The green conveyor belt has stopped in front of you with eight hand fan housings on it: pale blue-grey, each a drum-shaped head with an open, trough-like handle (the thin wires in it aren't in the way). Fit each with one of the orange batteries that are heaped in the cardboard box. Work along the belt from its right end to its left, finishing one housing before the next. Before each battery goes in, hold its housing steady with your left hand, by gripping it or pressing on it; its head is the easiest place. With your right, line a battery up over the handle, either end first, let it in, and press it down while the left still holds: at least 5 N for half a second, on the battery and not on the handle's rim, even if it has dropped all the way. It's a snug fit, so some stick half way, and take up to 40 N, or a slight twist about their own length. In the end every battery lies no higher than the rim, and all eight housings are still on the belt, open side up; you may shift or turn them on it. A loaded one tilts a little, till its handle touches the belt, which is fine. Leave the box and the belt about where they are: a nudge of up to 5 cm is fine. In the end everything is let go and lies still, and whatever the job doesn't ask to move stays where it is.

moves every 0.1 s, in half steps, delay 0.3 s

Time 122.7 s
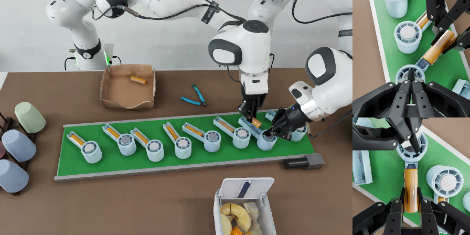C554 R574694393518597481424501435021e461617468 L585696378456590507514499599000e622583481

R506500498 L500516508
R504498498 L500516506
R500496498 L500516506
L500516508
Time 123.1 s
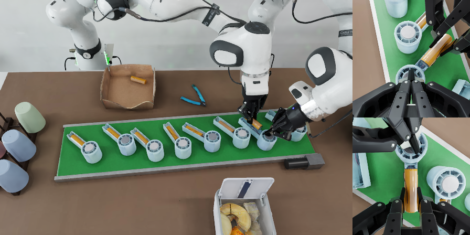C554 R575696393517596479423500436021e462618468 L585696378456590507514499599000e622583481

L500516508
L500516506
R498506500 L500516508
R498512500 L500516508
R496520500 L500516508
R496526502 L500516508
R494526502 L500516508
R492524502 L500516508
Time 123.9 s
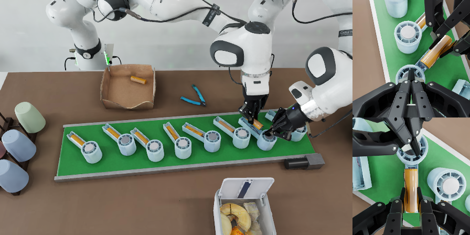C554 R575696392517596479423500436021e462619468 L585696378456590507514499599000e622583481

R490518504 L500516508
R490514504 L500516508
R488510504 L500516506
R488506502 L500516508
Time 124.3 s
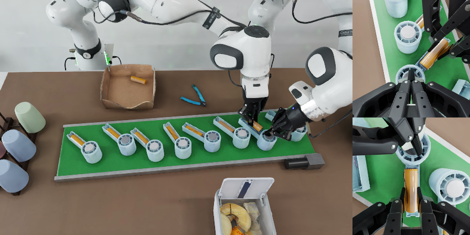C554 R576699392518596479423500436021e462620468 L585696378456590507514499599000e622583481

R488506502502500502514 L500516508
R488506502502500502507 L500516506
R488506504502500502507 L500516508
R490504504 L500516508
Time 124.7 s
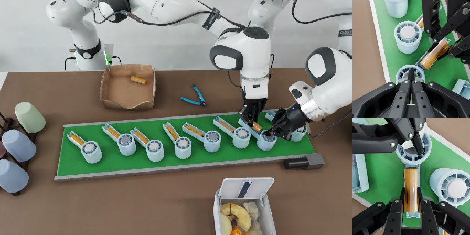C554 R576700392518596479423500436021e462620468 L585696378456590507514499599000e622583481

R492486506 L500516508
R494466506 L500516508
R504460494 L500516508
R513460482 L500516508
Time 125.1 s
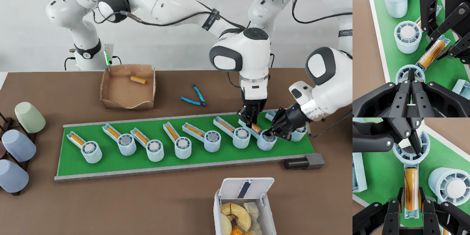C554 R575701392517596479423500436028e462620467 L585696378456590507514499599000e622583481

R515470482 L500516508
R516484487 L500516508
R516500491500496498472 L500516508
R514510494502496498472 L500516508
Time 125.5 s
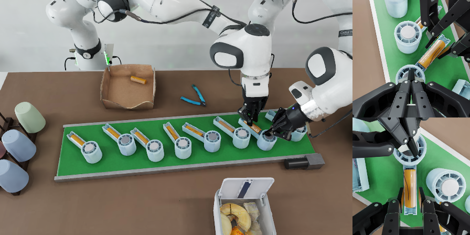C554 R575696391517596479422500437028e462620467 L585696378456590507514499599000e622583481

R512518496502496500473 L500516508
R514522496500496498488 L500516508
R514526496 L500516508
R514528496 L500516508
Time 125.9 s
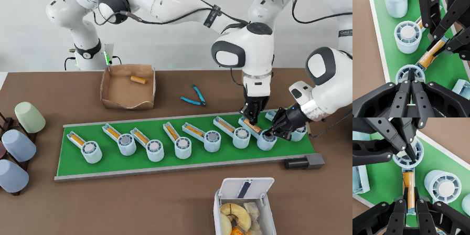C554 R575695390516596479422499438006e463621467 L585696378456590507514499599000e622583481

R512528496 L500516508
R510532496 L500516508
R510538496 L500516508
R510542496 L500516508
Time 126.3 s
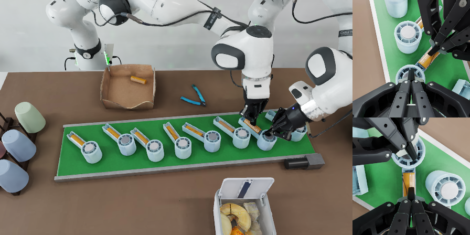C554 R576697390517596479422500438000e463622467 L585696378456590507515499599000e622583481

R510548496 L500516508
R510554496 L500516508
R508562498 L502516508
R506568500 L502516508
R504576500 L502516508
R502582502 L502516508
R498588504 L502516510
R496594504 L502516510
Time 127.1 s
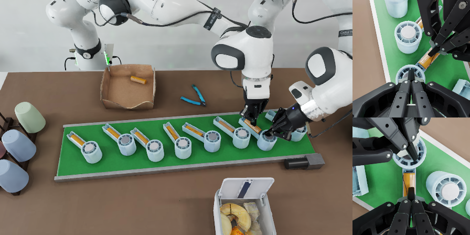C554 R576698390517596478422500437000e463622467 L585696378457590507515500599000e622583481

R494602506 L502516510
R492608506 L502516510
R492608506 L502516510
R492608506 L502516510
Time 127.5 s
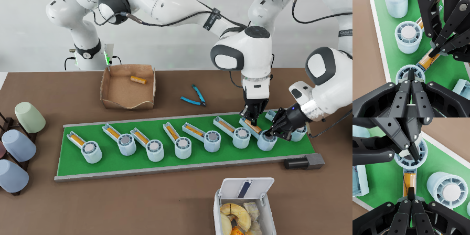C554 R576698390518596478422500437000e463621467 L585696378457590507515500599000e622583481

R498578502504498504500 L504516510
R504546496504498504500 L504518510
R504546496504498504500 L504518510
R504546496504498506500 L504518510
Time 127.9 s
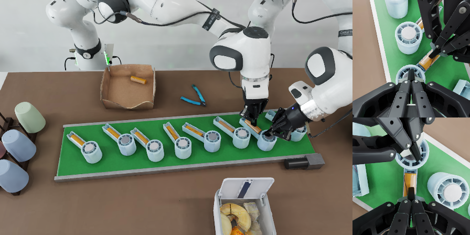C554 R577698390519595477423501437000e462621467 L585696378457590507515500599000e622583481

R504546496504498504500 L504518510
R504546496504498504500 L504518510
R504546496504498504500 L504518510
R504546496504498504500 L504518510
R504546496504498504500 L504518510
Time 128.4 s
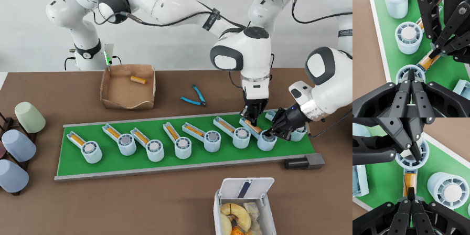C554 R577698390519596478423501437000e462621467 L585696377457590506515500599000e622583481

R504546496 L504518510
R504546496 L504518510
R504546496 L504518510
R504546496 L504518510
R504546496 L504518510
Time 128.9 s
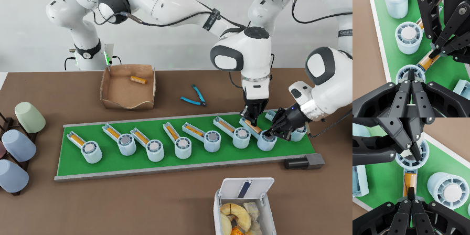C554 R577698390519596478422500437000e463621467 L585696377457590506515500599000e622583481

R504546496 L504518510
R500500500500500500500 L504518510
L504518510
L504518510
R498504502 L502516512
R498504502 L502516512
R498504502 L502516512
R498500502e502500502 L502516512
R500492500500498500500e502500502 L502516512
R502488498e502500502 L502516512
R502490498e502500502 L502516512
R502490500 L502516514
R502490500 L500516514
R502490500 L500516514
R502490500 L500516514
R502490500 L500516514
R504490502 L500516514
R504490504 L500516514
R506490506 L500516514
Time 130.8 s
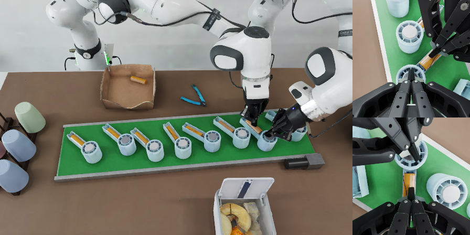C554 R577698389519595477422500437000e463621467 L585696377457590506514501599000e622583481

R504492504 L500516514
R502496502 L500516514
L500516514
L500516514
